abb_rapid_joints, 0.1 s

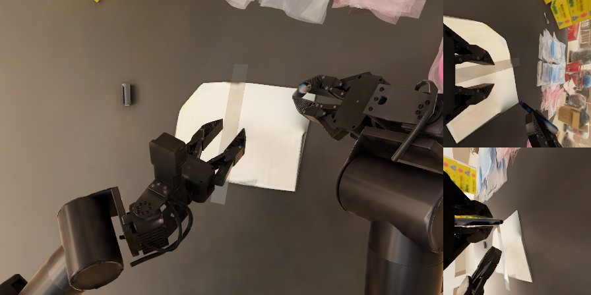R joints -5 -6 -5 -112 -141 -33 -85, 455 -159 99, 36 66 -66, -88 48 0, 19. L joints -3 24 -41 -120 39 45 34, 407 -12 34, 69 -33 -64, -40 -91 3, 44. Camera 292 -196 699, 12 29 -95, 4 -96 -28
T_ROB_R: MoveAbsJ [-4.9,-6.5,-5.0,-112.5,-141.4,-33.2,-85.3], vmax, fine, tool0;
T_ROB_R: g_MoveTo 18.6;
T_ROB_L: MoveAbsJ [-3.0,24.1,-40.8,-119.9,38.9,44.8,34.0], vmax, fine, tool0;
T_ROB_L: g_MoveTo 44.3;

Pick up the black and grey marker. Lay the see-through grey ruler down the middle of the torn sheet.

T_ROB_R: MoveAbsJ [-4.9,-6.3,-4.7,-112.4,-141.1,-33.1,-85.3], vmax, fine, tool0;
T_ROB_R: g_MoveTo 0.0;
T_ROB_L: MoveAbsJ [-9.6,35.0,-43.2,-118.9,37.6,41.9,15.1], vmax, fine, tool0;
T_ROB_L: g_MoveTo 49.6;
